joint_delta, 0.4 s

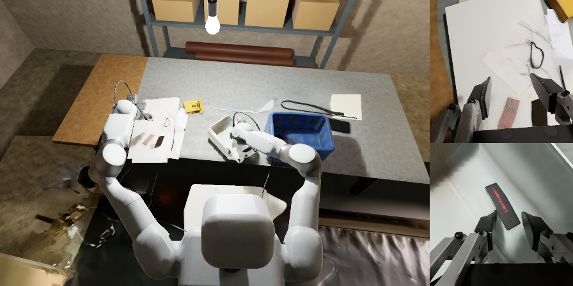R joints 30 76 -88 60 145 -23 41, 727 -57 19, 47 1 -88, 2 -100 0, 35. L joints -45 -52 112 -43 -118 40 17, 760 454 141, 50 -5 -87, -9 -100 1, 50. Camera -115 38 1240, 55 2 -84, 3 -100 -1

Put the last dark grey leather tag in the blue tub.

R498502500499499504500465 L490490530499482493502501
